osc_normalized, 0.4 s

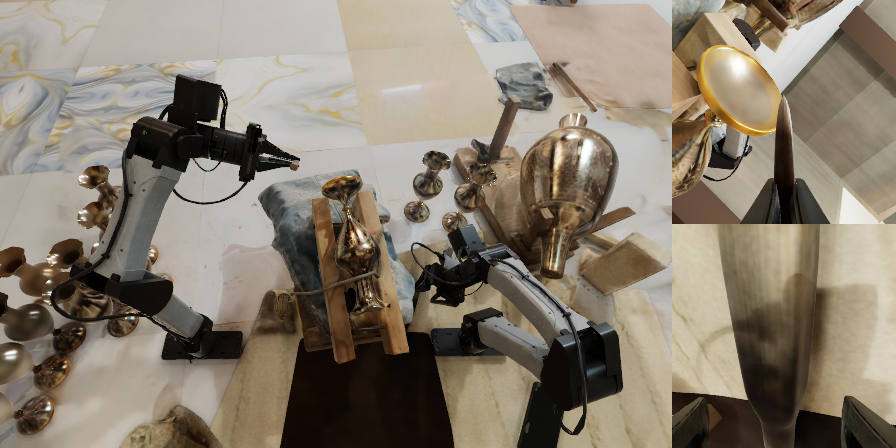R 115 -234 78, -3 50 -87, -34 -82 -46, 62. L 242 87 458, -1 -95 -33, 66 -25 71, 8. Camera -183 14 942, 51 -1 -86, -1 -100 1

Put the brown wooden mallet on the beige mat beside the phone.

[0.039, 0.120, -0.151, -0.212, 0.084, 0.006, -0.25, 0.000, 0.000, 0.000, 0.000, 0.000, 0.000, 1.00]
